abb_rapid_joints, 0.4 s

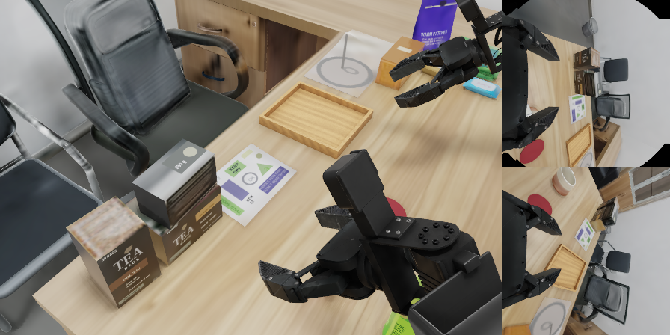R joints 22 -22 -17 -144 -6 61 39, 414 -255 164, 70 40 -59, 50 -86 1, 85. L joints 21 16 17 -160 48 80 19, 374 220 198, 80 -14 -59, -15 -99 3, 108. Camera 208 523 685, 42 -57 -71, -81 -59 0
T_ROB_R: MoveAbsJ [21.5,-22.0,-17.1,-143.8,-6.2,60.7,38.6], vmax, fine, tool0;
T_ROB_R: g_MoveTo 85.3;
T_ROB_L: MoveAbsJ [21.0,16.0,17.3,-159.6,48.0,80.4,18.9], vmax, fine, tool0;
T_ROB_L: g_MoveTo 108.0;

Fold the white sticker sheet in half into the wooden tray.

T_ROB_R: MoveAbsJ [8.0,-30.4,0.2,-128.4,-5.3,51.3,43.2], vmax, fine, tool0;
T_ROB_R: g_MoveTo 57.3;
